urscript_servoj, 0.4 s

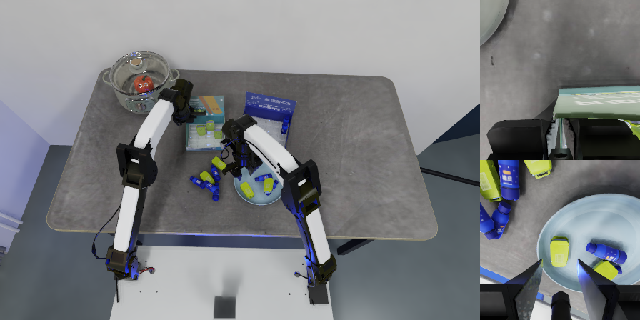R joints 36 127 114 -86 -5 2, 312 -61 79, -21 -3 -98, 53 -84 -9, 41. L joints -15 146 140 -63 -6 -16, 561 172 59, 34 0 -94, 3 -100 1, 2. Camera -106 -33 981, 47 -1 -88, 2 -100 2
servoj([0.6356, 2.2159, 1.9926, -1.4990, -0.0791, 0.0435]) # right
rq_move(137) # right
servoj([-0.2573, 2.5436, 2.4489, -1.1055, -0.1058, -0.2732]) # left
rq_move(250) # left

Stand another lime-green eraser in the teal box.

servoj([0.6370, 2.2597, 2.0082, -1.5297, -0.0836, 0.0522]) # right
rq_move(254) # left
